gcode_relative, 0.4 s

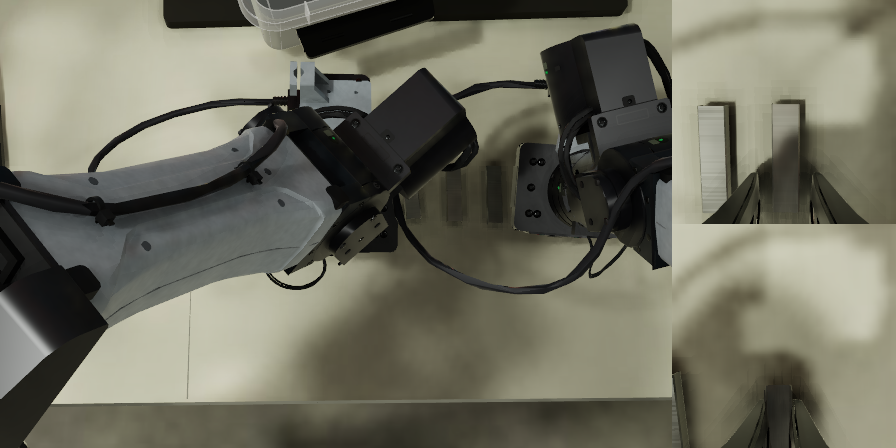R 261 -179 15, 32 -3 -95, -7 -100 1, 13. L 246 15 15, 33 2 -94, 1 -100 -2, 26. Camera 10 17 713, 30 -1 -95, 1 -100 2

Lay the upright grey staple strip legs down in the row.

T1 G91 G1 X8.1 Y2.9 Z25.0 A2.2 B-5.0 C0.3 S7.3
T2 G91 G1 X2.9 Y0.6 Z25.1 A-9.3 B-1.0 C0.3 S26.6
